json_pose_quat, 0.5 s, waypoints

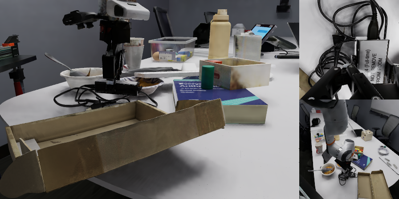R 438 -30 47, -10 2 -99, 15 99 1, 46. Camera 505 -665 210, 4 95 -30, 100 -4 0
{"arm": {"position": [0.438, -0.030, 0.047], "rotation": [0.051, -0.073, -0.996, -0.007], "gripper": 0.046}}

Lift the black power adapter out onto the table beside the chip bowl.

{"arm": {"position": [0.421, -0.027, 0.051], "rotation": [0.043, -0.111, -0.993, -0.014], "gripper": 0.006}}
